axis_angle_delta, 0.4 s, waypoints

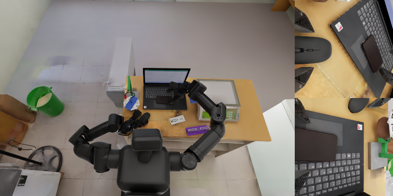R 546 -158 57, 2 58 -81, 100 1 3, 91. L 364 29 21, 55 -46 -70, -64 -77 0, 71. Camera -115 -23 1255, 48 2 -88, 4 -100 0

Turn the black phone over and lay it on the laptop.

right position: -0.3 0.8 -4.3; rotation: 0.13 0.11 -0.99 4.0; gripper: 9.0
left position: 0.0 0.1 0.0; gripper: 7.2
